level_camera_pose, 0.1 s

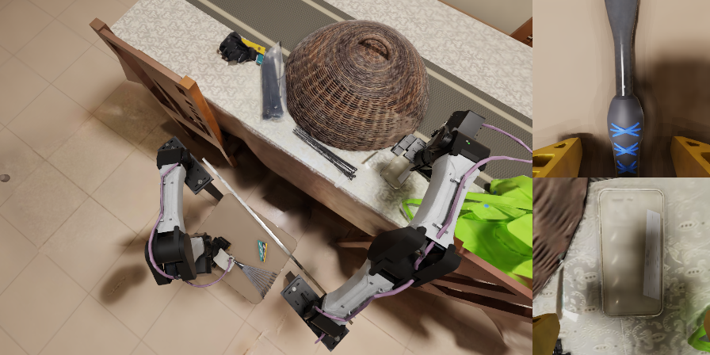R 434 699 223, 19 96 20, 72 0 -69, 93. L -185 1103 -57, 30 93 -19, -55 1 -83, 58. Camera 809, 0 97 24, 100 0 0
R608675306519596520572500431093 L454776236530593481445501417058

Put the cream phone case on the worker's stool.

R609678306519596521573500431094 L454776236530593481445501416060
